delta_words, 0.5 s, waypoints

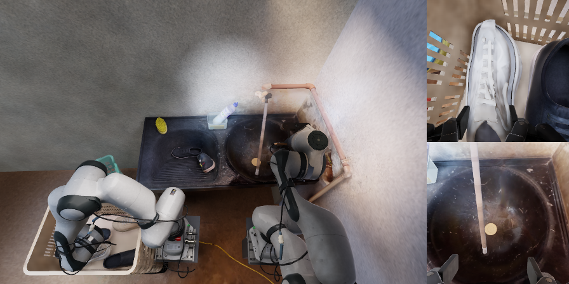R 351 897 522, 1 89 46, 100 0 -3, 89. L -718 1291 75, -25 93 -26, -27 19 94, 55. Camera 1157, 0 85 52, 100 0 0

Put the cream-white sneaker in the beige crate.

R open 1 L right 1 up 1 away 1 open 32
